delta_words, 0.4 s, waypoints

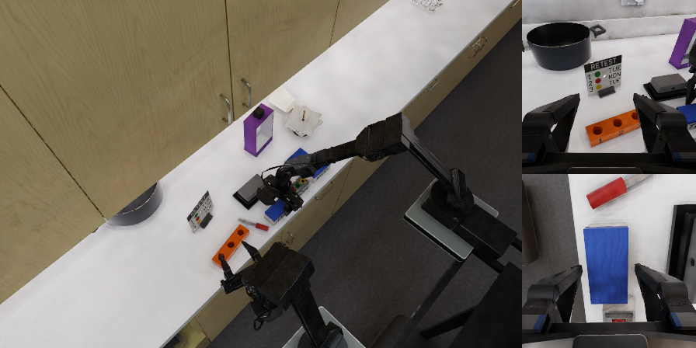R 79 1227 600, -11 98 -15, -71 3 70, 63. L -66 1065 386, -50 21 84, 86 -1 52, 65. Camera 1264, 1 86 51, 100 -1 0

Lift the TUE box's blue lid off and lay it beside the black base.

R left 4 up 14 near 2 tipaway 9 ccw 1 tipright 7 open 1 L right 0 tipaway 0
